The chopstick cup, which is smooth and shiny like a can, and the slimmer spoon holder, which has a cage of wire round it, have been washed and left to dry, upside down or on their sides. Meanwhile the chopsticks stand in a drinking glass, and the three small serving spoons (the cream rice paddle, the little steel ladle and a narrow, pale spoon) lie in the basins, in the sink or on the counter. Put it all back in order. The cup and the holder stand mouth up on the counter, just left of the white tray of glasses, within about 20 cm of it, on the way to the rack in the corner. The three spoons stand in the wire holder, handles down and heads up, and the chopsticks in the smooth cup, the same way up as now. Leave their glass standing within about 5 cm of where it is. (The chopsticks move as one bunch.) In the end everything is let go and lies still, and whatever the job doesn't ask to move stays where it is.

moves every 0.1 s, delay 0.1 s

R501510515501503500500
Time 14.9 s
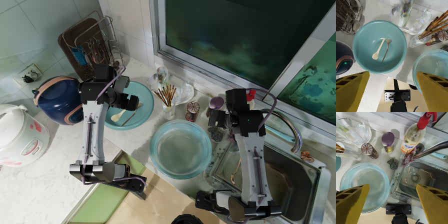C560 R557670339514589543597496476094 L450672361513588546597499474094

R501520530502505499500
R503534545503509499500
R504543551502511498500
R504546553503513498500
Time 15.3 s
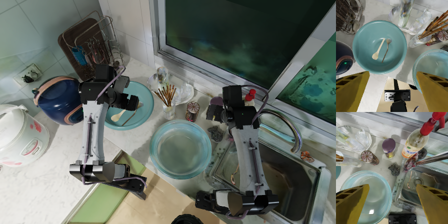C560 R558677351516587547596498472094 L450672361513588546597499474094

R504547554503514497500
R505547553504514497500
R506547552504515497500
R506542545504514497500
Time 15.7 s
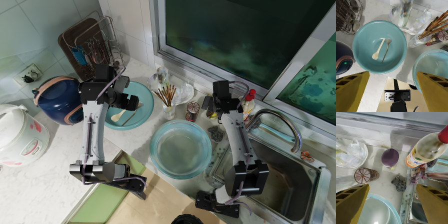C560 R559692371522584550592499461094 L450672361513588546597499474094

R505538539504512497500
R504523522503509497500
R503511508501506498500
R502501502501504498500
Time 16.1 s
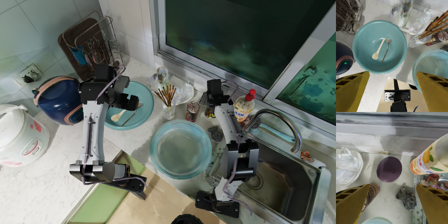C560 R560704383528582549588499452094 L450672361513588546597499474094

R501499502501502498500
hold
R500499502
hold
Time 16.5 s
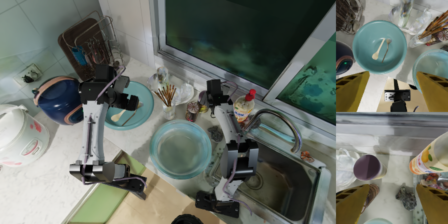C560 R561704383530582549587499450094 L450672361513588546597499474094

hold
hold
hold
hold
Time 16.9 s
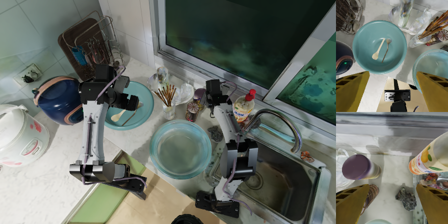C560 R561704383531582549586498450094 L450672361513588546597499474094

hold
R487495508501497500500
R474491515501494501500
R462490525500491501500
R457490528500490502500
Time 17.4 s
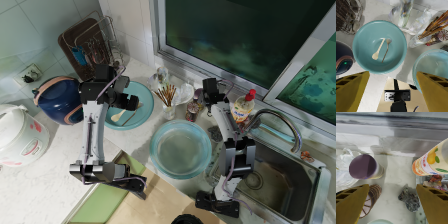C560 R555704386529581550588497453094 L450672361513588546597499474094

R461497530499490501500
R466504528499491501500
R480504518499494501500
R490502507498496501500
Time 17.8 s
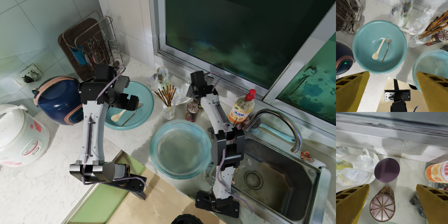C560 R543704396525581553592497461094 L450672361513588546597499474094

R497497501499497501500
R498494501500497502500
R498495501500497502500
R498495501500497502500
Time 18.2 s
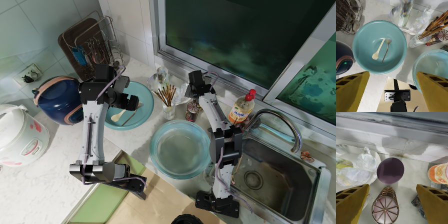C560 R542705397524582552592497462094 L450672361513588546597499474094

R499495500
R500497500
R501498500
R501497500
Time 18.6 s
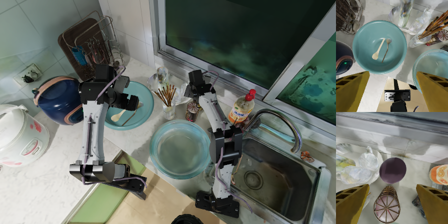C560 R541704397522583552593498464094 L450672361513588546597499474094

R501498500
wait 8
R503508507
R506517514
R508527520
R510537522
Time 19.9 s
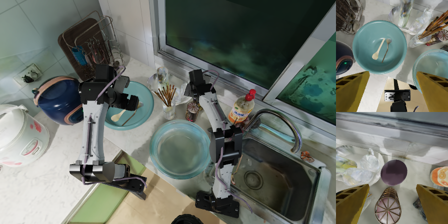C560 R541704400521581554593500464094 L450672361513588546597499474094

R510542521497500499500
R509539522
R506526515
R503516508
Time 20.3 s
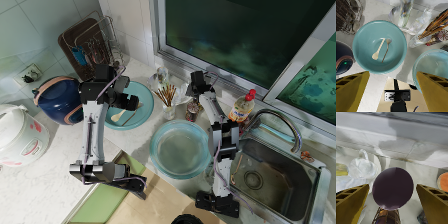C560 R544715406522582553593498464094 L450672361513588546597499474094

R501508504
R500507504
R500507504
R500507504
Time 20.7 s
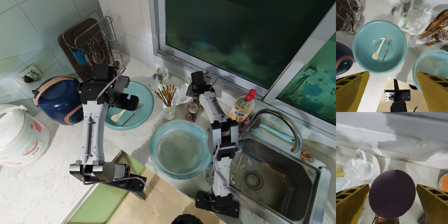C560 R545716407522582553593498464094 L450672361513588546597499474094

R501508502
R501508501
R501505500
R500503500
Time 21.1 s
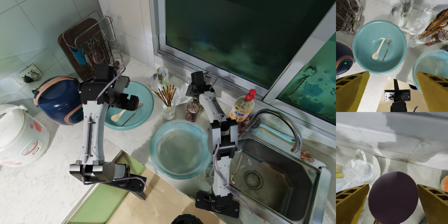C560 R545717408522582553593498464094 L450672361513588546597499474094

hold
hold
hold
hold
R500500499500500500460 L508500513498497493500
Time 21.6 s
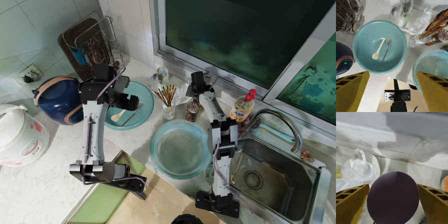C560 R545718408522582552593498464094 L450672361513588546597499474094

R500500500500500500460 L516499526496493486500
R500500499500500500460 L527497542495489477500
R500500499500500500460 L534492550495486471500
R500500499500500500460 L540487554496484467500
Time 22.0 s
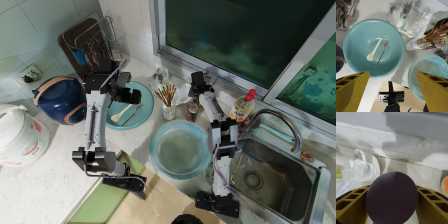C560 R545718408522582553593498464069 L454675370520589541597486482094

R500500499500500500460 L543486556495484464500
R501486499 L544485556493483463500
R501471499 L545484556492483462500
R506452500503500502490 L545483556491484461500
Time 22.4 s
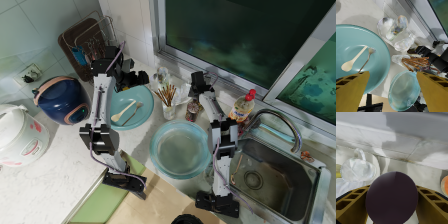C560 R545718407522583551593497465069 L465674390540582540590456500094

R512435506510501504490 L545482555489484461500
R517420508517502509490 L543481554488485462500
R520410505521502513490 L542482552488486462500
R511406503525501520490 L537482545488488465500
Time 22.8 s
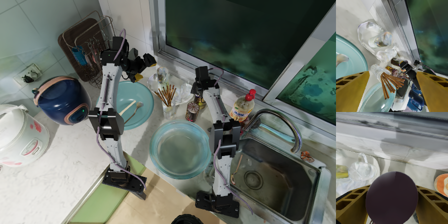C560 R549710407518585550593502463069 L477672411560567543568429518094

R500399503531501525490 L533483538487490468500
R484408504533501529490 L523484522490493478500
R473428499528500532490 L515487508493497486500
R466451500523498534490 L509487500497499492500
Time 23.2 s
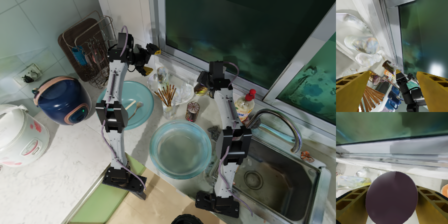C560 R552689412503569572588532465069 L485671423571555544544417533094

R463464501521498535490 L507486500501500495500
R462466501521498535490 L506488501502501496500
R462460500522498536490 L506489500502501497500
R460453499523497536490 L505490499502502498500
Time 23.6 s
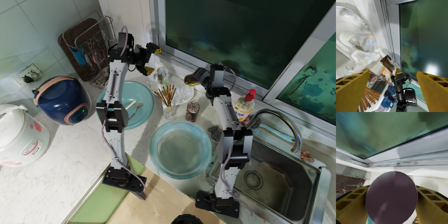C560 R545688417486549586573564475069 L486669424572553544540416536094

R456450497524495536490 L504493500
R454454496523494536490 L502498501
R455462496521494536490 L500504501
R455477498518494535490 L499507501
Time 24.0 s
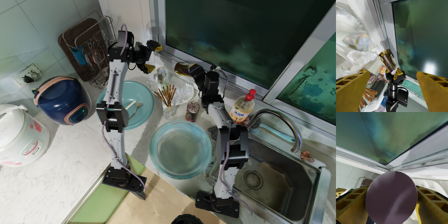C560 R534680420474516595548588498069 L487666423574551544539414533094

R455495501515494534490 L499504500
R459512502510494530490
R464516502508495528490
R479506500504498520490
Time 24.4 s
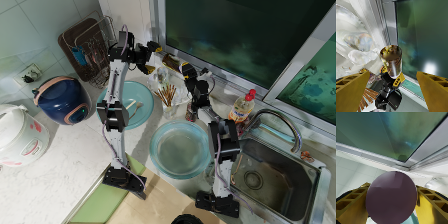C560 R520679422467485593518596521069 L487667424574552543539415534094

R492493498502500513490
R500479496503501508490
R502473495505501506490
R501473495506501505490
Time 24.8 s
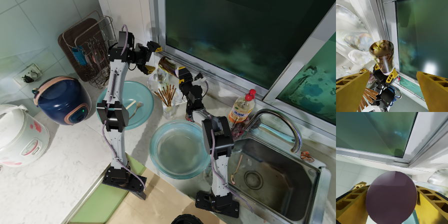C560 R516686423467484593508598519069 L487667424574552543539415535094

R500473495506501504490
R500476495505501503490
R499479496504500502490
R498479496504500501490
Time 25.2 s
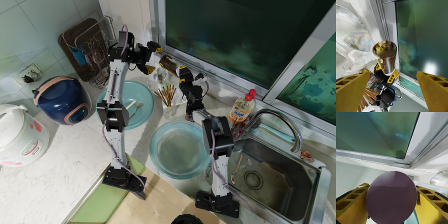C560 R517685423469482593505598521069 L487667424574552543540415534094

R497480495504499501490
R497480496504499501490
R498482496504499500490
R500488498
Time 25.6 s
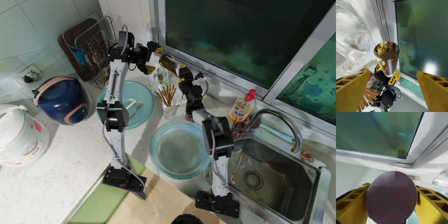C560 R517682422469480593504597522069 L487667424574552543540415534094

R500495500
hold
R500502501
R500502501
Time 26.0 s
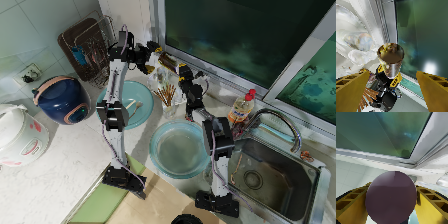C560 R517680422469478592504597524069 L487667423574552543540415534094

R500502502
R500502502
R501501501
R501502501
R500503501
R500503501
R500503501
R501502501
R500502501 L508507506500500499500
R500502501 L516514512499500498500
R500502501 L524523516
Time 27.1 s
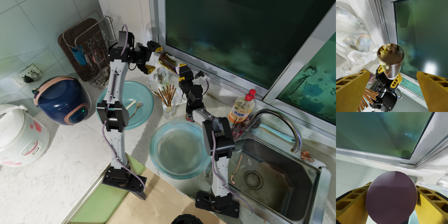C560 R517679422469478592505597525069 L488666424574550545539414532094

R501503501 L529535518494500499500
R500503501 L530543521492499500500
R500503501 L529545523492498500500
R500503501 L519531518495498500500
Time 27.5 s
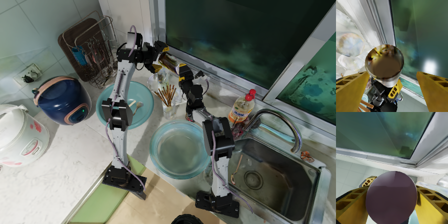C560 R516679422469478592505597525069 L497671428576549543539413530094

R500503501 L510518511496498500500
R500503501 L502508507
R500503501 L500508506
R500503501 L500513505497498500500
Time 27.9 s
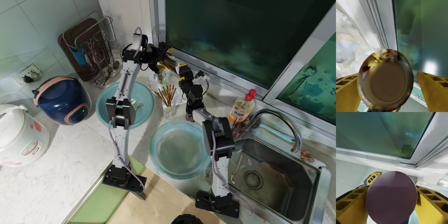C560 R516679422469477592505597525069 L500674431576549543539413531094

R500503501 L500515505496498500500
R500503501 L501515504496499500500
R500504500 L501515503496499501500
R500504500 L501513503
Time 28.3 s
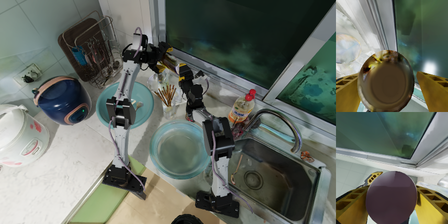C560 R516679422469477592504597525069 L500675431575550543538414533094

R500504501 L500506501
R500504500
R500504500 L501499498
R500504500 L501498498
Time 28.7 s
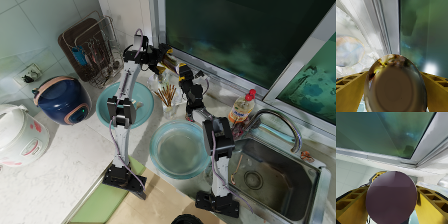C560 R516679422469477592504597525069 L500678432575551543538415535094

R500504500 L501499498
R500504500 L501499498
R500504500 L501498499
R500504500 L500498499
R500503500 L500498499
R500503500 L500498499
R500503500 L500498499
R500503500 L500498499
R500503500 L500498499
R500503500 L500497499
R500503500 L500496500
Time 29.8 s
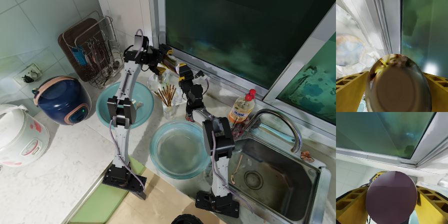C560 R516679422469477592504597525069 L500679432574552542539415536094

R500503500 L500495500
R500503500 L500495500
R500503500 L500495500502500499460
R500503500 L500495500501500499460
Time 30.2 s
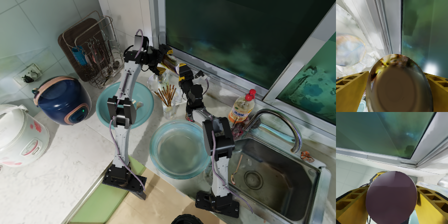C560 R516679422468478592505597525069 L500678432575551543539415535084

L500498498500500500460
L500497497500501500460
L500497497500501500460
L500497498500500500460
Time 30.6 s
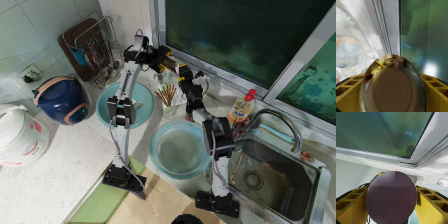C560 R516679422468478592504597525069 L500678433574551543538415535073

R500499500500501500522 L500496498
R501499500500501500522 L500496498
R501499500500501500519 L500496498
R501503501 L502492500503501498490
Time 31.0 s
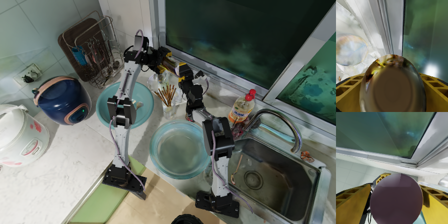C560 R516679421468476592504596526089 L500680432573553542539416537073

R501503501 L502492500503502498490
R501502501 L502491499502502498490
R505507484 L502490499502502498490
R510512468498500498500 L502490499502501498490
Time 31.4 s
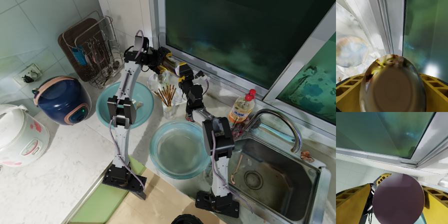C560 R516679421469477592504597526089 L500680432573553542539416537073

R515515453496500492500 L489481505509499503490
R516510446495500487500 L477474511515496508490
R516504450494501479500 L462464518523494514490
R513504456493500473500 L449462524528490518490
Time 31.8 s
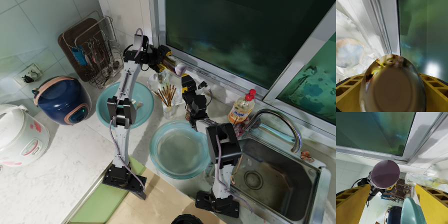C560 R521686407469488594512598517089 L499676433573551545542414530073

R509507464492499468500 L438463530531488522490
R507510469491498465500 L433467531531487526490
R507512472491498464500 L435470532531488529490
R507512473492498463500 L438476534531489530490
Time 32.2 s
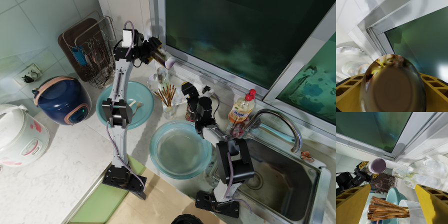C560 R524689395469513594541591501089 L484667440559547565556417509073

R509514475492498463500 L444498539527490533490
R510517476491498463500 L446521542521489535490
R510518478491498463500 L454545543515490538490
R508515479492498463500 L459568545510490540490
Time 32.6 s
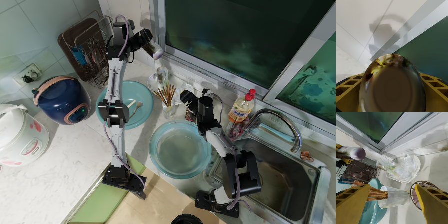C560 R527696386475539589571569489089 L471659450544535583576437486073

R507512481492497464500 L468590543505491542490
R508509483493497464500 L474602540503491543490
R508507487493497465500 L480608533500491539490
R508508488493497466500 L486609526497492536490
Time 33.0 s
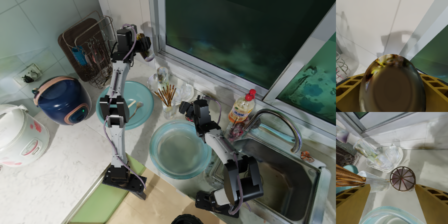C560 R529706378490561579592536484089 L464676461528533590594470482073

R507508492494498469500 L490598517496493528490
R507511494494498472500 L490585512496494522490
R505507499497499481500 L487570508496493515490
R503506502498500488500 L485561506496493510490
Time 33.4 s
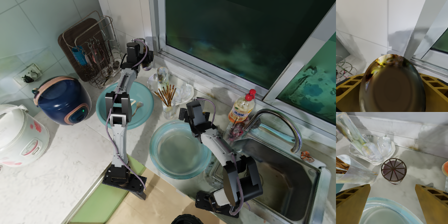C560 R530709373506568573599506486089 L464698466519537591598493482073

R501503503499501494500 L486558504496493508490
R498502503499500497500 L487560503495493506490
R496502504 L488563503494494505490
R496502504 L488565502493494505490
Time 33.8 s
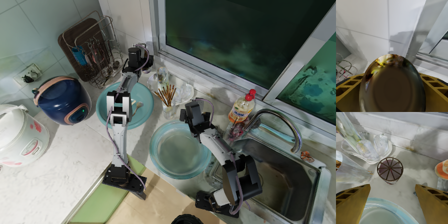C560 R532710373511568572599499485089 L463706467517536592598497483073

R497502502 L489556501493494505490
R498501501 L489546501494494505490
L489535501496494504490
L489530501496494504490
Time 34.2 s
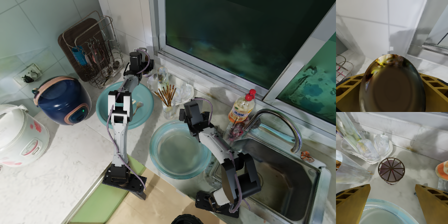C560 R531710374512568572599498486089 L463713467517538591598497483073

L489531500496494504515
L489532500495494504515
L490530500495494504513
L492533498493496504500
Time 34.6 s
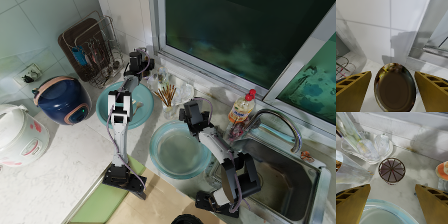C560 R531710374512568572599498486089 L462713468515536592599498485086

L495531498494497503500
L496529498494498502500
L495529498494499502500
L496528497494499502500
